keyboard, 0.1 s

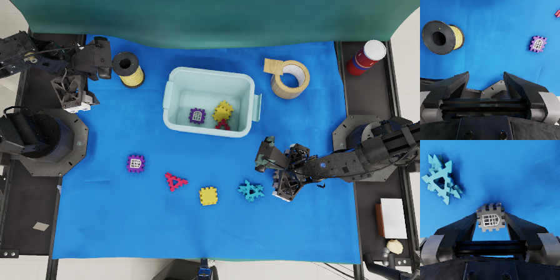R 226 787 70, -12 99 3, 40 2 92, 45. L -274 634 265, 20 98 3, 15 0 -99, 60. Camera 819, 2 98 21, 100 -2 0

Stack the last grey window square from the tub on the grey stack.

R> x5
